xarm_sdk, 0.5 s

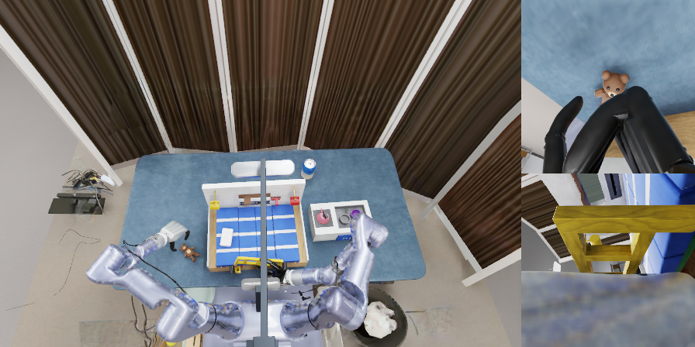R 214 1 165, 75 65 8, -13 26 -96, 51, tips -21 87 131, -33 128 146, -31 77 88, -46 80 76, -61 81 63. L 334 354 58, -39 -25 -89, 80 -56 -20, 57, tips 23 85 125, 42 133 141, 32 81 73, 48 82 65, 64 82 55. Camera -92 9 1389, 51 -2 -86, -3 -100 0
right.set_servo_cartesian([213.7, 1.2, 165.3, -85.5, 16.6, -47.8])
right.set_gripper_position(411)
right.move_thumb(-20.9, 87.0, 130.8)
right.move_index(-33.0, 128.3, 146.5)
right.move_middle(-30.9, 77.4, 88.1)
right.move_ring(-46.2, 79.6, 75.6)
right.move_little(-61.2, 81.2, 63.5)
left.set_servo_cartesian([334.0, 354.4, 58.3, -167.4, 24.7, 60.2])
left.set_gripper_position(456)
left.move_thumb(22.8, 84.9, 125.5)
left.move_index(42.1, 132.9, 141.3)
left.move_middle(31.9, 81.3, 73.4)
left.move_ring(48.4, 82.0, 65.2)
left.move_little(64.3, 82.1, 55.4)

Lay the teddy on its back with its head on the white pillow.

right.set_servo_cartesian([212.4, 1.6, 139.1, -88.5, 6.4, -47.6])
right.set_gripper_position(9)
right.move_thumb(-20.9, 86.9, 130.9)
right.move_index(-33.0, 128.0, 146.4)
right.move_middle(-30.8, 77.5, 88.0)
right.move_little(-61.1, 81.3, 63.4)
left.set_servo_cartesian([334.1, 354.3, 58.3, -167.4, 24.7, 60.2])
left.set_gripper_position(457)
left.move_middle(31.8, 81.4, 73.3)
